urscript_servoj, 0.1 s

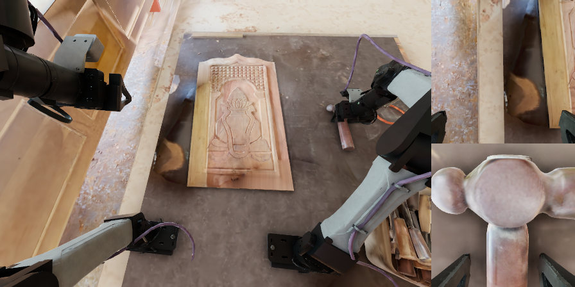R joints -25 137 109 -54 -3 -25, 447 -426 18, 14 -1 -99, 1 -100 1, 54. L joints 12 75 91 -78 6 12, 282 274 308, 48 0 -88, -1 -100 -1, 90. Camera 60 0 601, 40 7 -91, 9 -100 -4
servoj([-0.4329, 2.3954, 1.9000, -0.9490, -0.0508, -0.4398]) # right
rq_move(101) # right
servoj([0.2136, 1.3116, 1.5858, -1.3570, 0.0982, 0.2030]) # left
rq_move(0) # left

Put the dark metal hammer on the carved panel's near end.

servoj([-0.4338, 2.4169, 1.8988, -0.9504, -0.0554, -0.4314]) # right
rq_move(99) # right
